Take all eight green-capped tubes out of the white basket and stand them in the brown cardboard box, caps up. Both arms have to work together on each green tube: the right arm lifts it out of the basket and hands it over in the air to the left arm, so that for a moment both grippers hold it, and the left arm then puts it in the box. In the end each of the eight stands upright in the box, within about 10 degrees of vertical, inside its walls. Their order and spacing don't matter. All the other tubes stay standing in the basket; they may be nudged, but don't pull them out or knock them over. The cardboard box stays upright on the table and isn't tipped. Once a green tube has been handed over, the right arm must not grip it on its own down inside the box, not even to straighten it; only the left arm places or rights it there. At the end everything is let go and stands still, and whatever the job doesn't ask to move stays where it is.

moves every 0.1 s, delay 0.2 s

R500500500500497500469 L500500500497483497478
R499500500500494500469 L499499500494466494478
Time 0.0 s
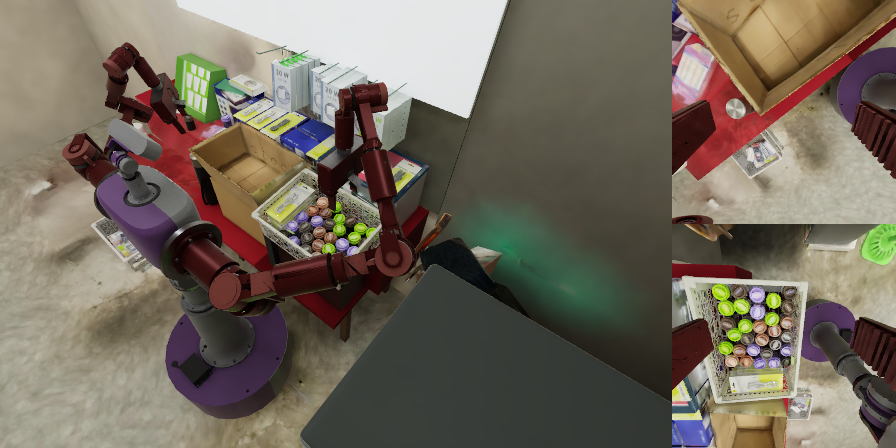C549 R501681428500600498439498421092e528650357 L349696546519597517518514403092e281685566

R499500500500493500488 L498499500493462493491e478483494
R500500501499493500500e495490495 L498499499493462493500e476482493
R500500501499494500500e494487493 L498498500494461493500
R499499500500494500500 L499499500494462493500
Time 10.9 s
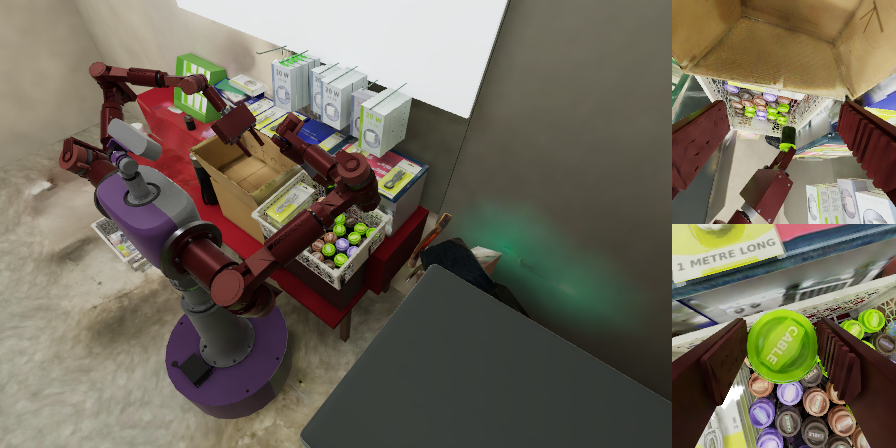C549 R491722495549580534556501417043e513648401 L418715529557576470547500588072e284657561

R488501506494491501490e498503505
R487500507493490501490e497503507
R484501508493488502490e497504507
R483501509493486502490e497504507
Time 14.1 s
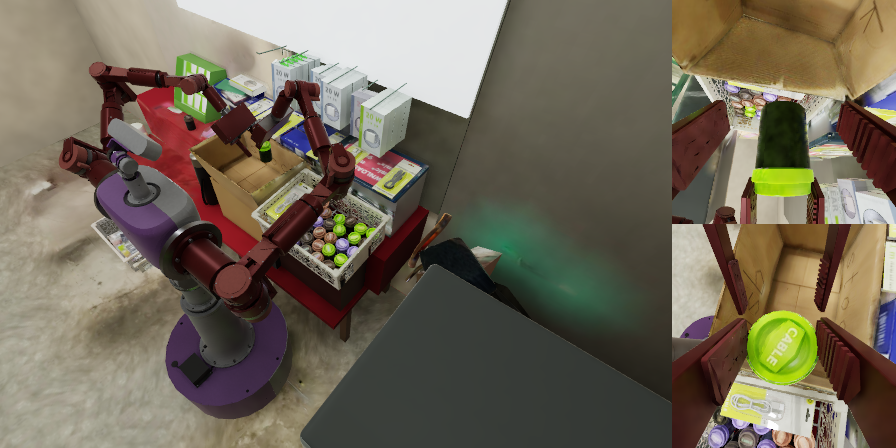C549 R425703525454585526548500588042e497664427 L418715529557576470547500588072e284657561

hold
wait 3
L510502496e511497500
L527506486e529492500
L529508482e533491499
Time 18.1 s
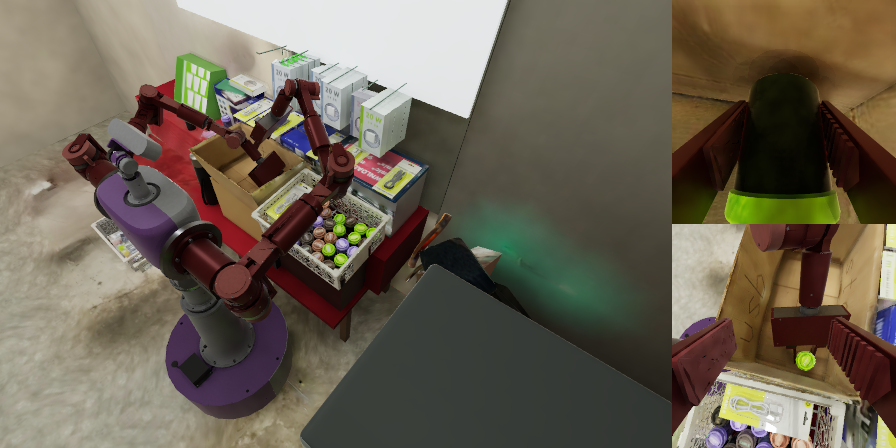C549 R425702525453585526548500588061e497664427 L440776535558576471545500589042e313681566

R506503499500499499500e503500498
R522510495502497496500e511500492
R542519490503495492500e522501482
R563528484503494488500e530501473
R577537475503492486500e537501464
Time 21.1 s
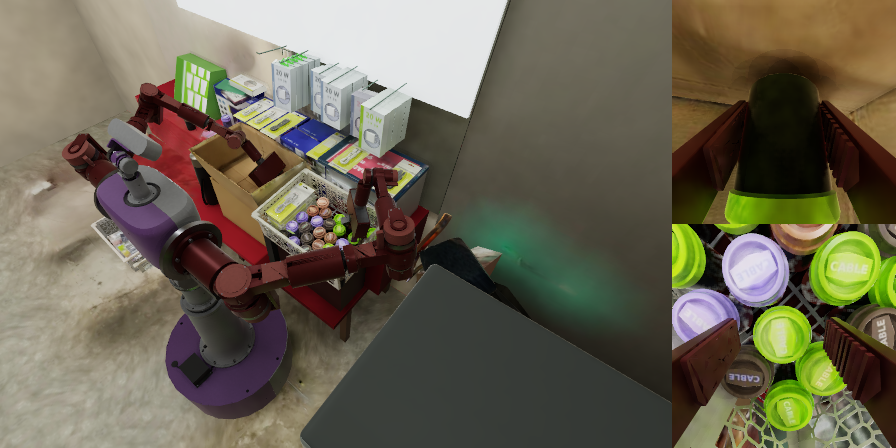C549 R512761460489599505485494599055e533670368 L440777535558576471544500590042e315679566

R501505500 Le505493498
R501503500500499500500 Le505492498
R500502500 L501500500
R500503500 L500502500
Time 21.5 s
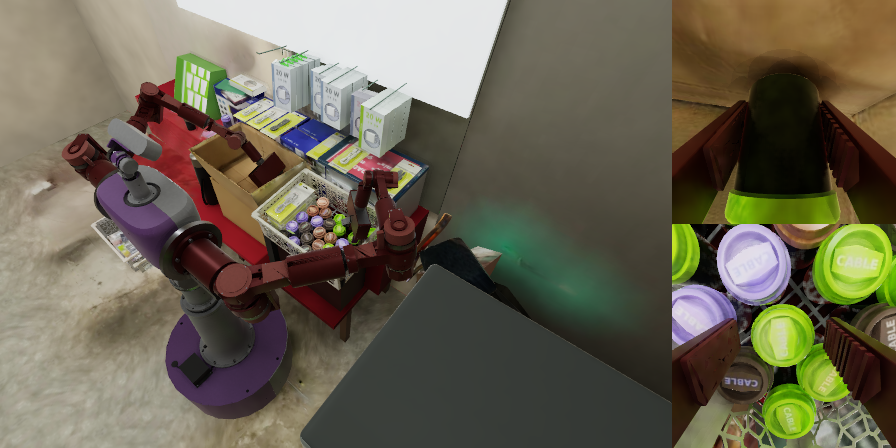C549 R512763460488599505484494598055e533671368 L440777535558576471544500590042e315678565

R500503500 L500502500
R500503500
R500503500 L500502500
R500503500
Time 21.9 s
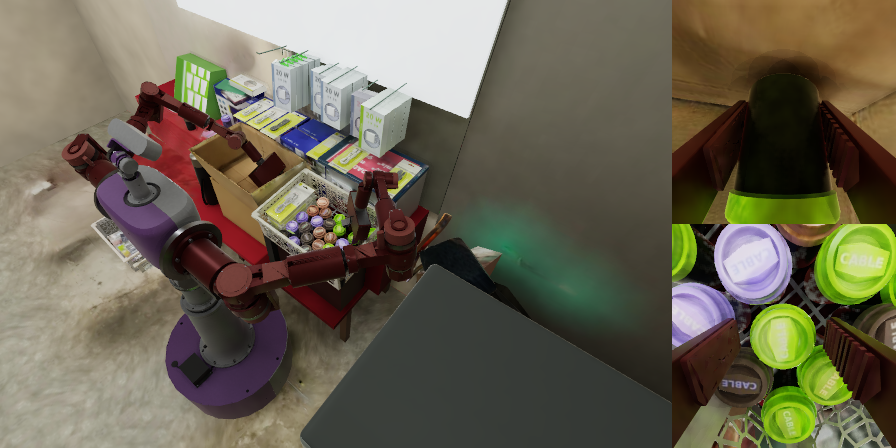C549 R512764460488599505484493598055e533671369 L440778535558576471544500590042e316678565

R500503500
R500502500 L500501500
R500502500
R500503500 L500502500e504495499
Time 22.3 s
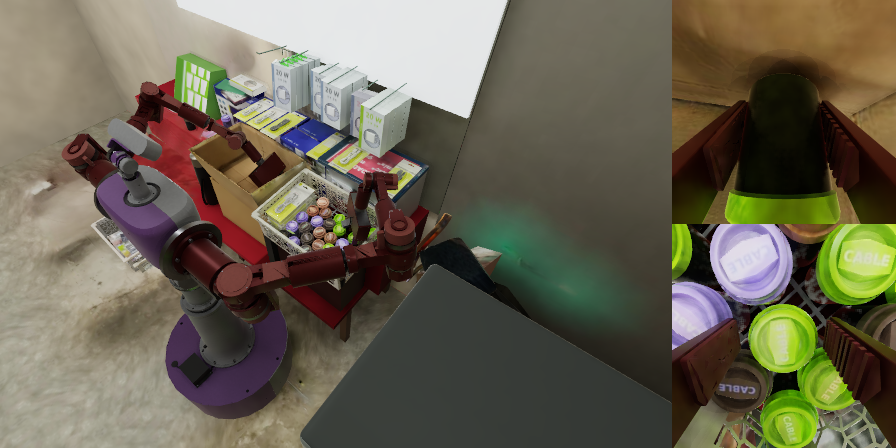C549 R512765460488599505484493598055e533672369 L440778535558576471544500590042e316677565

R501503500 Le504495499
R500503501
R500502500 L500501500
R500502500
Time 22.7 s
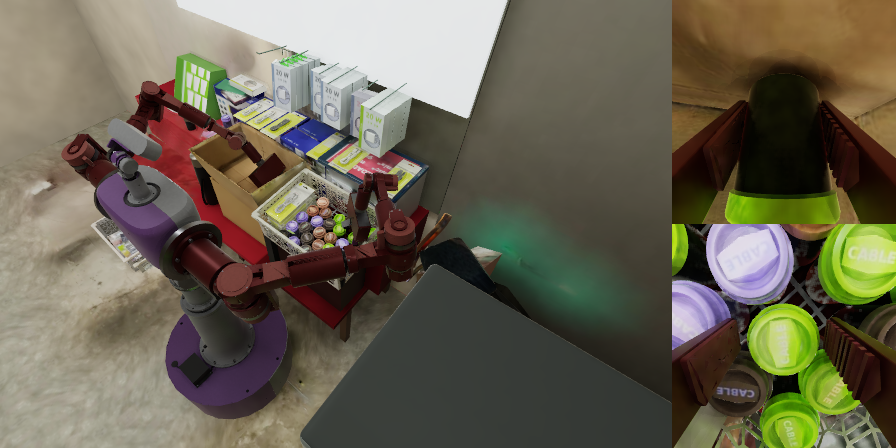C549 R512766460488599505484493598055e533672369 L440779534558576471544500590042e317677565

hold
hold
hold
hold
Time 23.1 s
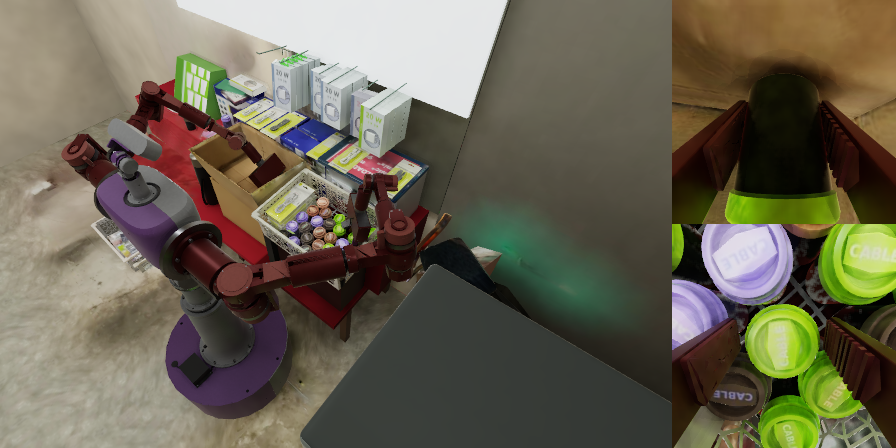C549 R512766460488599505484494598055e533672369 L440779534558576471544500590042e317677565

R500500500500500500480 L500500500500500500529
R500500500500500500480 L500500500500500500529
R500500500500500500492 L500500500500500500512
R500500500500500500492
R500500500500500500492
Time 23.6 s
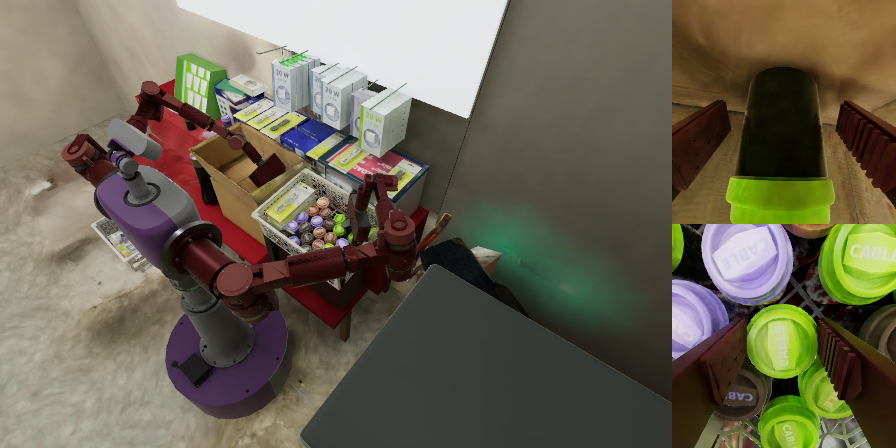C549 R512766460488599505484494598043e533672369 L440779534558576471544500590071e317676565

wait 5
L497485500e495491500
L490447499499500501500e479472499
L478406495e458454497
L465382488500501501500e443447491
L453385481502502501500e438451486
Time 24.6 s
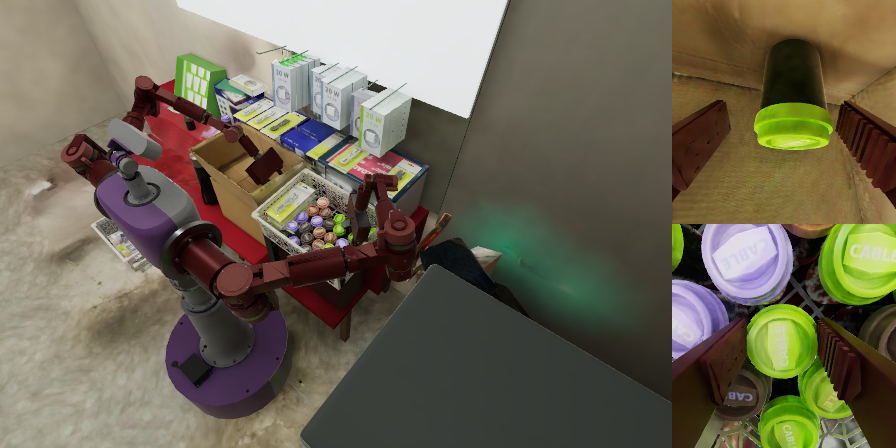C549 R512766460488599505484494598043e533672369 L435759533556577470545502589071e308666564

L453407479504502500500e444463485
L467443485503501500500e463479488
L486478494e485492495
L497496500
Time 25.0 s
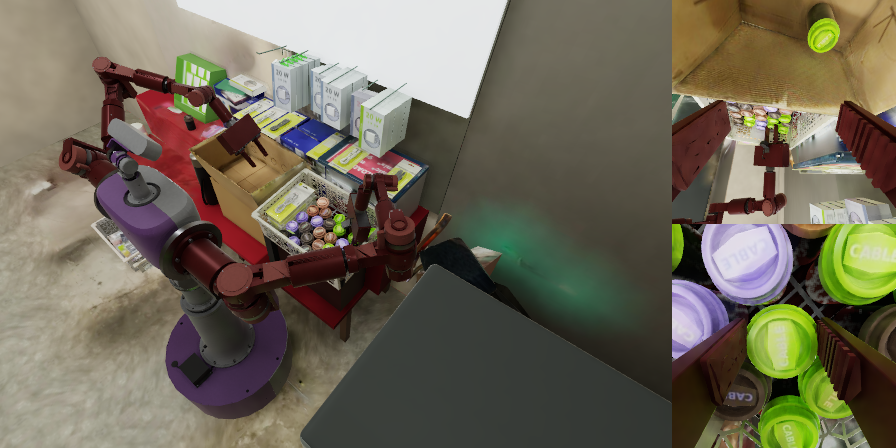C549 R512766460488599505484494598043e533672369 L419723525555578471547500588071e290652560

hold
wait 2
R499475499e499490495
R495430494e496471488
R493420492e494467485
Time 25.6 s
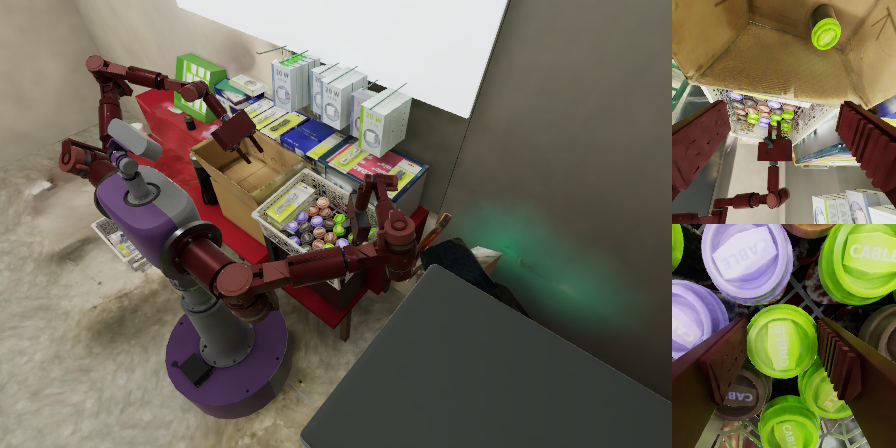C549 R512765460489599504484494598043e533671369 L417719525555578471547500588071e286650559

R497458495e497483491
R500491498
hold
hold
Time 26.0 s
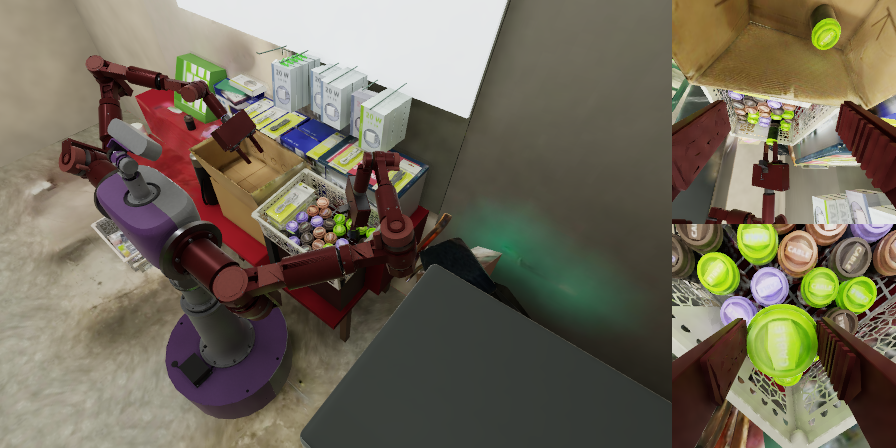C549 R510743458488599505483493598043e532663365 L417720525555578471547500588071e286650559

hold
R498497505500501500490e499499505
R492491519500504500490e496496517
R483484536501508500490e492491533
R472476551501510500490e485488547
R460469562501512500490e478485559
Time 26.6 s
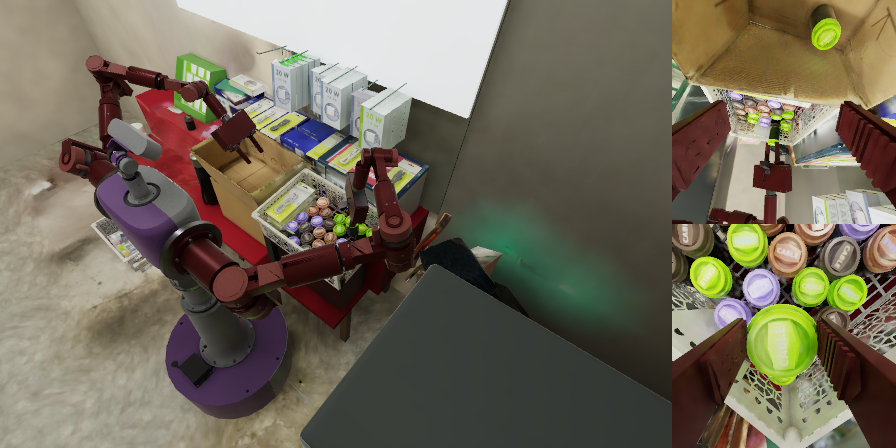C549 R507740465489599505490494599043e529661374 L417720525555578471547500588071e286650559

R445466569502514501490e469484566
R431465570502515502490e460483568
R419466566500516503490e451484568
R410468559499516504490e443486565
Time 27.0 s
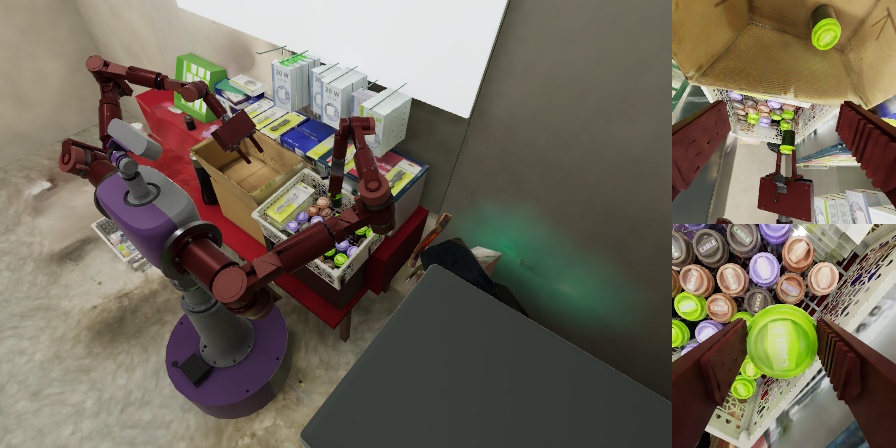C549 R486726493489599510513491599043e517655398 L417720525555578471547500588071e286650559

R405472549499515505490e440489557
R406478538499513505490e440492548
R412484528498511504490e442494539
R425488518497510504490e448496530
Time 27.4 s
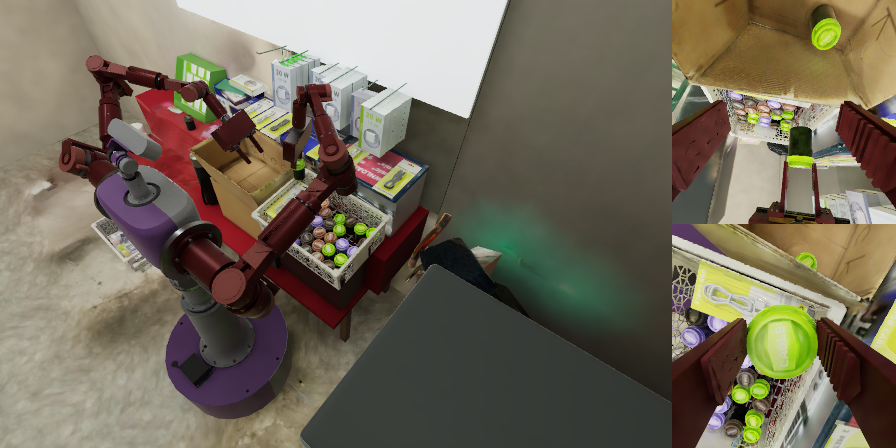C549 R453715513485598512535494594042e498651420 L417720525555578471547500588071e286650559

R443493511497507503490e461499520
R466496506499504502490e477500511
R486499501e492500504
R498500500
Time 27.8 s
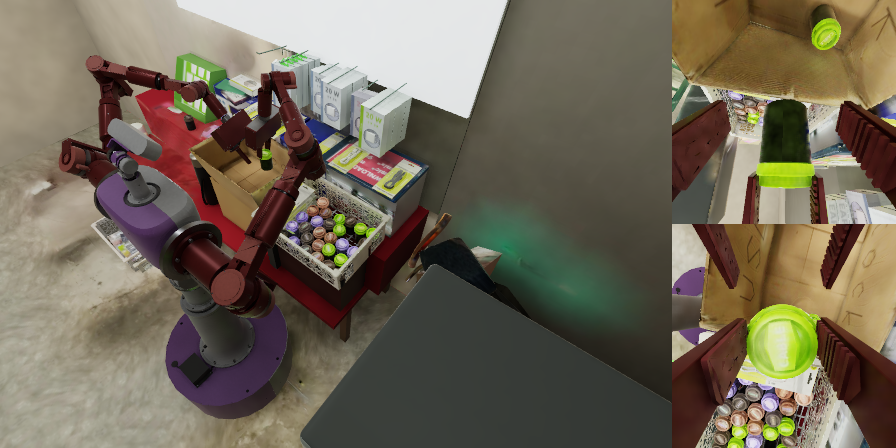C549 R425711520481598510547500588042e479649431 L417720525555578471547500588071e286650559

hold
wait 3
L508504495e510498500
L523511486e527496501
L525513483e531496501
